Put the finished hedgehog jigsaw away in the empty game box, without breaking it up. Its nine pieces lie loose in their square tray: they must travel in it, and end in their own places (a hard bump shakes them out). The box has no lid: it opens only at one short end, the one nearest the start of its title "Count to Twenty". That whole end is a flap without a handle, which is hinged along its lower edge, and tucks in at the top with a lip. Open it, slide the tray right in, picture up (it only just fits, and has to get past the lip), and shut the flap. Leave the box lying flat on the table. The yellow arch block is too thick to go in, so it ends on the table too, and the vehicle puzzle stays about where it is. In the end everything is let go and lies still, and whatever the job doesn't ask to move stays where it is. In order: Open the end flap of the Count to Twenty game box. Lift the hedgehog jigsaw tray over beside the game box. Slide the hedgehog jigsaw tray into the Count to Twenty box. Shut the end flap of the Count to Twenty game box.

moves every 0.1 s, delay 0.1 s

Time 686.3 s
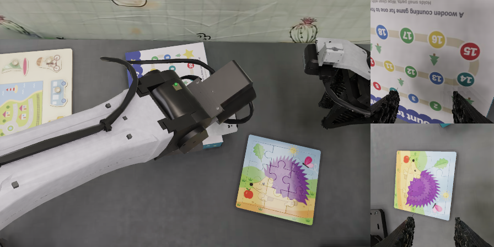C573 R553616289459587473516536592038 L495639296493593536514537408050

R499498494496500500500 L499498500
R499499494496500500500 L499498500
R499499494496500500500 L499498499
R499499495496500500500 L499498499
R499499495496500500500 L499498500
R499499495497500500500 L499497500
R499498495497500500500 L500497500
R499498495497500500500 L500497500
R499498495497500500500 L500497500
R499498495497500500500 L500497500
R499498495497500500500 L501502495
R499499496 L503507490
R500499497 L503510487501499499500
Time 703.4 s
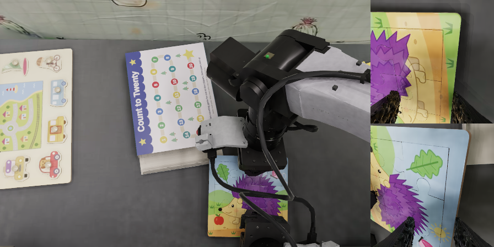C573 R527639273501595470500530595037 L526646248497590545495544411049

R477493472486497496500 L471473517512490494500
R477494473486498496500 L472473517512491494500
R477494473486498496500 L472474517512491494500
R478494472486497495500 L473476516512492493500
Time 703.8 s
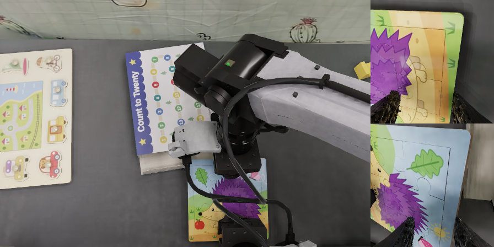C573 R517639273502595470495530595037 L517645247494589545501545411049

R479495472486497495500 L472477516512492494500
R481495473486497495500 L473478516511492494500
R489495473486499495500 L481478517511493495500
R492495474486499495500 L482478517511494495500
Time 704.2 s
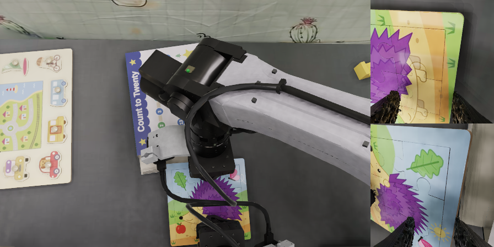C573 R508638272504595471490530595037 L510645246492589545506546411049

R494495474486499494500 L482479516511495496500
R493496474486499494500 L480479516511496497500
R496497474487499494500 L482479516511496497500
R500497474487500494500 L485480516511496497500
